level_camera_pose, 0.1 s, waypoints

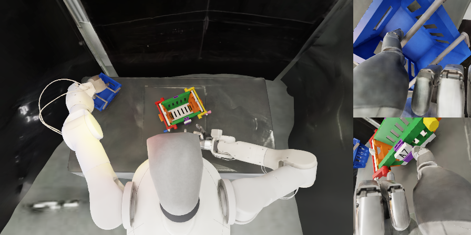R 81 1096 312, -40 18 90, 91 2 41, 57, tips -55 -61 201, -52 -129 201, -25 -77 96, -5 -80 91, 13 -87 82. L -464 1104 545, -43 86 27, 53 0 85, 82, tips -57 52 198, -59 149 197, -25 77 98, -4 79 93, 14 85 83. Camera 1210, 0 95 32, 100 0 0
R520774328460518590591502541057t500500500i500500500m500500500r500500500l500500500 L384776386457586527553500585082t500500500i500500500m500500500r500500500l500500500

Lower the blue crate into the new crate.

R520774328460518590591502541059t500499500i500501500 L384776386457586527554500584039
